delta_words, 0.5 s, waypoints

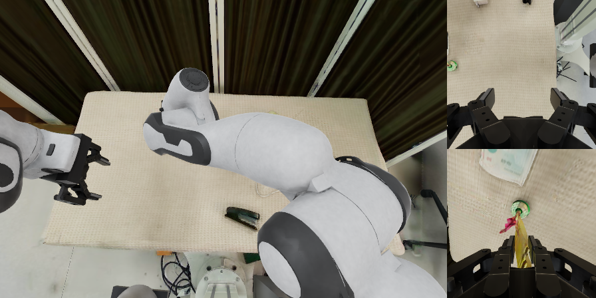R -198 743 394, -40 91 12, 32 26 -91, 19. L -300 570 155, 26 97 -2, -7 0 -100, 75. Camera 867, 0 92 38, 100 0 0

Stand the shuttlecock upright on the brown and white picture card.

R right 17 up 49 tipaway 0 close 19 L open 1
